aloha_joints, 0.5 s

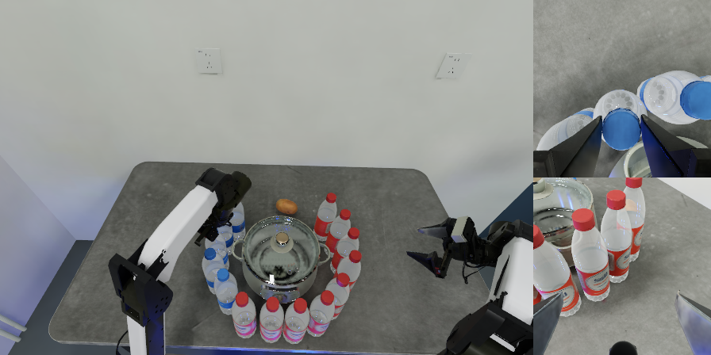R joints -36 94 92 -88 -57 -92, 321 -358 256, 48 69 -55, 81 -58 -1, 87. L joints -26 109 115 -94 -22 -91, 347 202 221, 16 31 -94, 91 -42 2, 30. Camera -89 26 890, 70 3 -71, 6 -100 1
[-0.457, 1.901, 2.008, -1.644, -0.384, -1.592, 0.34, -0.629, 1.644, 1.600, -1.532, -1.002, -1.605, 0.99]

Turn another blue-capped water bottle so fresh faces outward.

[-0.450, 1.843, 1.925, -1.550, -0.380, -1.310, 0.28, -0.629, 1.644, 1.600, -1.532, -1.002, -1.605, 1.00]
